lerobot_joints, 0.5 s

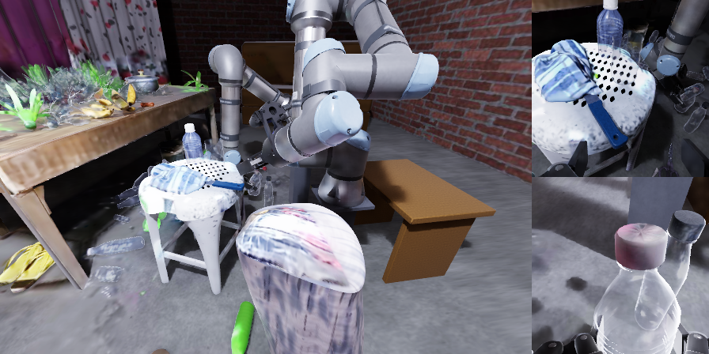R joints -76 -145 -120 -56 100 181, 250 -257 126, -79 -2 -62, -9 99 9, 63. L joints -13 -73 -135 -109 57 145, 303 288 518, 39 -72 -57, -84 -54 11, 87. Camera 353 847 778, -13 -87 -47, -99 15 0
{"right_j1.pos": -75.8, "right_j2.pos": -145.3, "right_j3.pos": -120.1, "right_j4.pos": -55.8, "right_j5.pos": 99.8, "right_j6.pos": 181.2, "right_grip.pos": 72, "left_j1.pos": -13.3, "left_j2.pos": -72.8, "left_j3.pos": -134.6, "left_j4.pos": -109.4, "left_j5.pos": 56.7, "left_j6.pos": 145.0, "left_grip.pos": 99}

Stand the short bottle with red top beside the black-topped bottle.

{"right_j1.pos": -70.8, "right_j2.pos": -157.8, "right_j3.pos": -107.1, "right_j4.pos": -66.7, "right_j5.pos": 102.6, "right_j6.pos": 186.5, "right_grip.pos": 25, "left_j1.pos": -13.3, "left_j2.pos": -72.8, "left_j3.pos": -134.6, "left_j4.pos": -109.4, "left_j5.pos": 56.7, "left_j6.pos": 145.0, "left_grip.pos": 100}
